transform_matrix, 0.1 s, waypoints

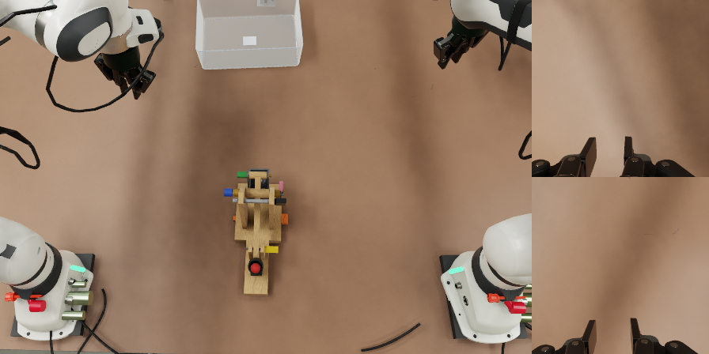R 445 -433 332, 0 0 -100, 44 -90 0, 35. L 373 312 313, -3 13 -99, -35 -93 -11, 30. Camera -239 -15 1154, 42 1 -91, 0 -100 -1
right matrix: 0.899 0.438 0.001 0.445 0.438 -0.899 -0.002 -0.433 0.000 0.002 -1.000 0.332; gripper: 0.035
left matrix: 0.936 -0.351 -0.028 0.373 -0.345 -0.930 0.126 0.312 -0.070 -0.109 -0.992 0.313; gripper: 0.030

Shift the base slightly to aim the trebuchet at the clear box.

right matrix: 0.896 0.444 -0.008 0.445 0.444 -0.896 -0.004 -0.433 -0.009 0.000 -1.000 0.331; gripper: 0.036
left matrix: 0.948 -0.317 -0.019 0.331 -0.308 -0.931 0.198 0.234 -0.080 -0.182 -0.980 0.303; gripper: 0.029
